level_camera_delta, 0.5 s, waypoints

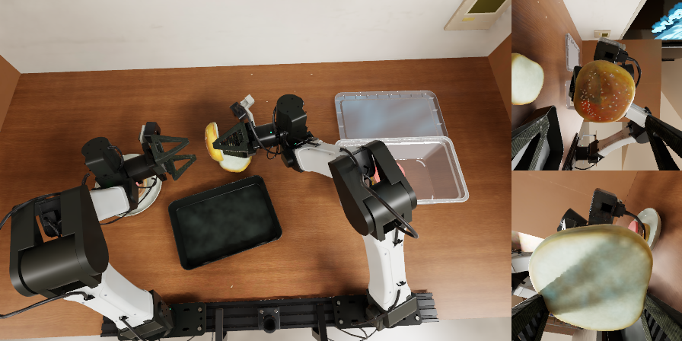R -90 629 309, -97 1 -25, -6 96 28, 78. L -167 633 301, 93 0 38, 1 -100 -1, 92. Camera 789, -1 93 37, 100 1 0

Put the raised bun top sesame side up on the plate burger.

R500509489468499493499 L504503495498501499501
